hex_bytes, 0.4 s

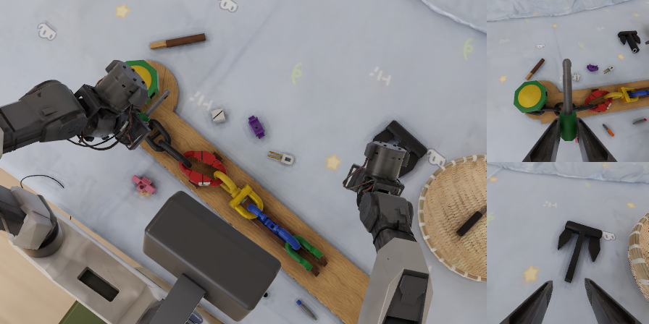R 272 1102 173, 23 91 35, 91 -7 -41, 42. L -196 972 263, 26 94 23, 67 -1 -74, 20. Camera 1190, 0 98 18, 100 0 0

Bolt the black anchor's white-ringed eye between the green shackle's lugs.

A078AC9417298F6B6C931800800800800800800FFF
